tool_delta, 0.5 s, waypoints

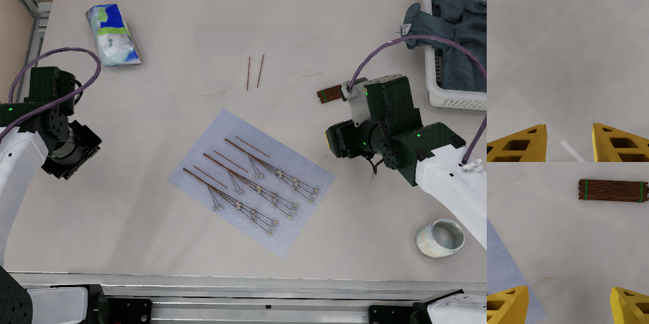R 176 746 346, -21 83 51, 93 2 36, 55. L -346 737 292, -20 97 17, 67 1 75, 28. Camera 856, -4 93 35, 100 4 0

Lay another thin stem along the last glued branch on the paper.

R500522491496503501501 L500500500500500500501
